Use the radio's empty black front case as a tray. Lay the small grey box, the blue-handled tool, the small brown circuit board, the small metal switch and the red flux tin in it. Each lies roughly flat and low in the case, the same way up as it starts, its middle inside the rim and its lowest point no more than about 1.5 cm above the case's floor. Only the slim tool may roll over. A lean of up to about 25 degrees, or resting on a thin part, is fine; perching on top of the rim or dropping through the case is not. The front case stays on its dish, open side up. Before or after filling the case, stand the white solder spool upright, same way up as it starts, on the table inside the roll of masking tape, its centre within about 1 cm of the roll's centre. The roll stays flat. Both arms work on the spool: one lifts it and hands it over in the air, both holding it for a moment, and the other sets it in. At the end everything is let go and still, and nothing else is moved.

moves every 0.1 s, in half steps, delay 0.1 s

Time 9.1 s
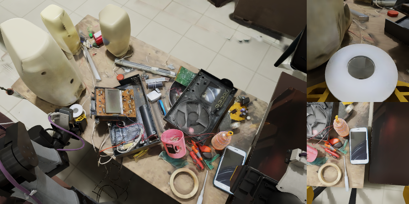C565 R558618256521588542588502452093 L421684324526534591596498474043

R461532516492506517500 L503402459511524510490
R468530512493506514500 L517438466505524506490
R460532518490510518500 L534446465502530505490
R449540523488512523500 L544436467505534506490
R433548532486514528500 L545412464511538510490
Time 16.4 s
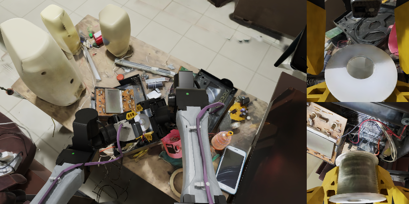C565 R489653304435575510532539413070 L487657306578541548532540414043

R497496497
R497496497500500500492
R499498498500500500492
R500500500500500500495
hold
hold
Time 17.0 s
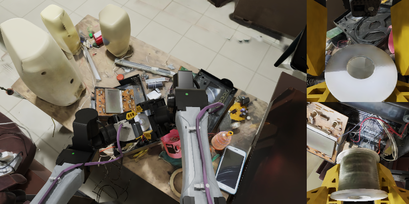C565 R489652304435575510532539414062 L487657306578541548532540414043

hold
R500502500500500500476
R500502500500500500476
R500500500500500500483
R500500500500500500483
R500500500500500500483
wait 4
L500500500500500500514
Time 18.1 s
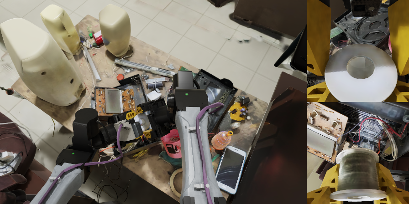C565 R489652304435575510532539414056 L487657306578541548532540414043

L500500500500500500508
L500500500500500500506
R498496501 L500508496
R498496501 L498508496
R498496501 L498508496
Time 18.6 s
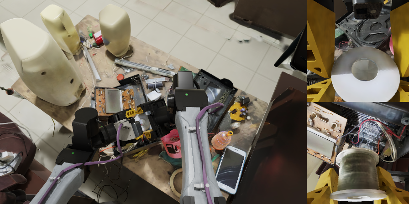C565 R489653304436576510532539414056 L487657306578541548532541414051

R498496501 L498508496
R498496501 L498508496498500501517
R498496501 L498508496498500501517
R498496501 L498508496496500502509
R498496501 L500508496
R498496501 L500508496
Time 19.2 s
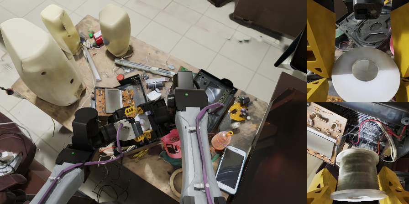C565 R489653304436576510532539414056 L487656307578540548532541414067

R498496501 L498508496
R498496501 L483500486
R498496501 L467492475
R498496501 L454484466
R498496501 L451484461494502501500
L457488458488496497500
L460486461484488494500
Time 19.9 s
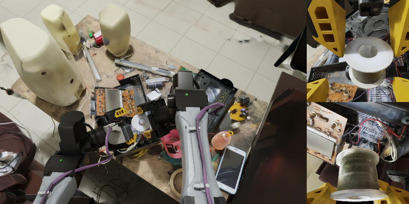C565 R489653304435576510532539414056 L478653303575540552535542417067

R505492473497502497490 L464482474480476489500
R513484446493504494490 L465486485475468487500
R528486421490506492490 L470494501471464485500
R541490411486510489490 L468498512469462485500
R550502407483510486490 L465500520470460487500
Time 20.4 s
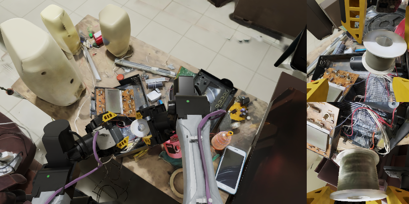C565 R489649296436576510531539413056 L473648300570539560550535420067

R564522409477512484490 L464498527473460488495
R570534413474512481490 L465490534476458491495
R572538412474510481490 L465486538479458492500
R554532434480504485490 L473488532484468494500
R555534433480504485490 L474494536481468493500
